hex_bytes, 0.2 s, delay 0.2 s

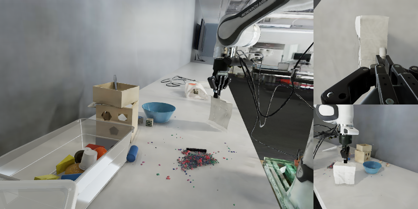R 298 205 903, -1 100 -3, -87 -2 -49, 9. Camera 371, 2 29 96, 100 -7 0

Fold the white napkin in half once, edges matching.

7FB73699680A7FD7FFFFF
